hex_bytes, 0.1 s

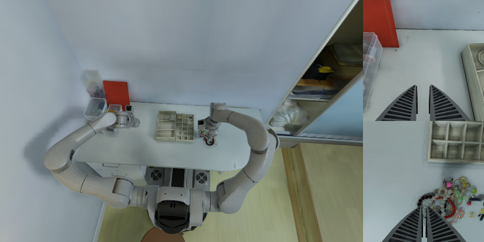R 204 1139 603, 1 100 0, 1 0 100, 6. L -300 1101 702, 1 87 50, 100 1 -3, 23. Camera 1220, 1 84 55, 100 -1 0

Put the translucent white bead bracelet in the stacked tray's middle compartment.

88C8E77C97CB7F1769FD7800800800800800800CDA
